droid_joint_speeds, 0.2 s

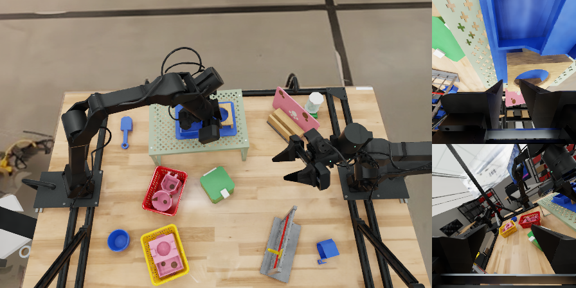R joints -8 39 18 18 -23 32, -25 -162 257, -25 97 -4, 82 19 -54, 79. L joints 23 113 101 -50 10 -161, 166 -3 172, 2 -49 -87, 100 4 0, 28. Camera -308 7 1020, 43 0 -90, -2 -100 -2

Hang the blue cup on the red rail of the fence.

[0.00, 0.00, 0.00, 0.00, 0.00, 0.00, 0.00, 0.00, -0.03, 0.23, -0.26, 0.00, 0.00, 0.64]
